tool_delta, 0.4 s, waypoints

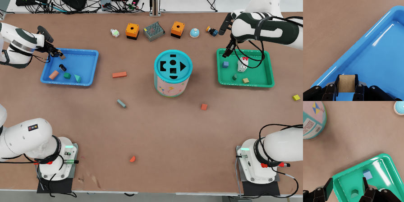R 389 827 600, -10 100 0, 49 4 87, 61. L -617 972 713, 33 91 27, 63 0 -78, 30. Camera 1024, -2 93 36, 100 2 0

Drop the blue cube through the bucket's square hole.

R441563567502512459501 L509501478500500500470
